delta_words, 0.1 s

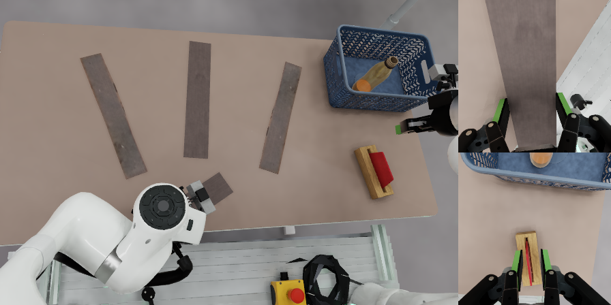R 597 682 330, -2 97 22, 99 -1 15, 29. L 2 851 91, 0 100 1, 59 1 -81, 68. Camera 857, 19 93 32, 98 -20 0

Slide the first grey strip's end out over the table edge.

R right 2 down 11 near 57 tipnear 10 ccw 1 tipright 1 open 1 L left 1 down 1 near 1 tipaway 0 close 9
